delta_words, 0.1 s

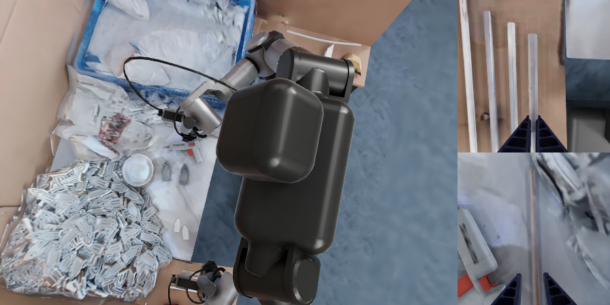R -146 1196 291, -31 95 8, 26 0 97, 21. L -91 1225 -232, -31 95 3, 16 2 99, 6. Camera 1252, 0 99 16, 100 0 0

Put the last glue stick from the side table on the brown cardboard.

R right 2 down 33 away 2 tipright 1 close 1 L down 12 away 1 tipaway 0 close 6
